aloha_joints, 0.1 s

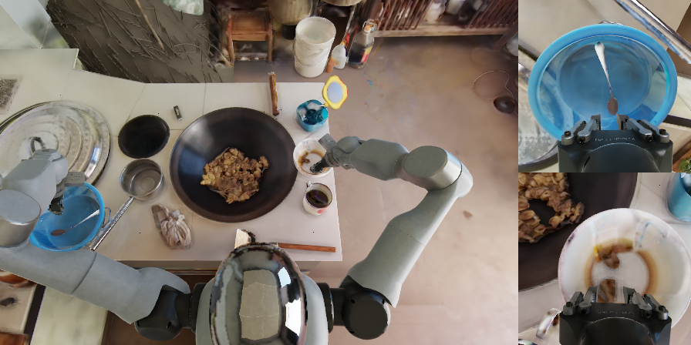R joints -135 -58 56 88 108 -23 -8, 555 -223 36, 26 22 -94, 65 -76 0, 39. L joints 91 46 0 -87 -35 8 50, 316 713 194, -12 40 -91, -96 -28 0, 25. Camera -12 -9 1210, 42 2 -91, 0 -100 -2
[1.594, 0.794, 0.007, -1.523, -0.613, 0.138, 0.873, 0.25, -2.351, -1.014, 0.977, 1.527, 1.886, -0.398, -0.144, 0.38]

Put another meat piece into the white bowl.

[1.594, 0.794, 0.007, -1.523, -0.613, 0.138, 0.873, 0.25, -2.254, -1.004, 0.982, 1.571, 1.905, -0.459, -0.160, 0.39]
